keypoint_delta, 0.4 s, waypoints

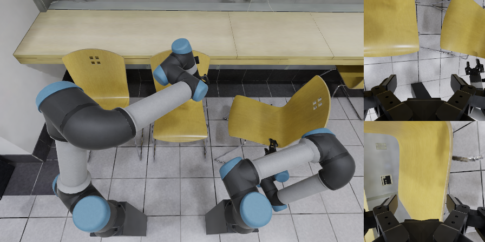R 608 1199 540, 13 48 87, -13 88 -46, 76. L 90 778 650, 29 96 0, 96 -29 0, 85. Camera 988, 1 86 52, 100 -2 0

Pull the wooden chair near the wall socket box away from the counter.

R508582484484459506500479525 L516405513513490501508503500
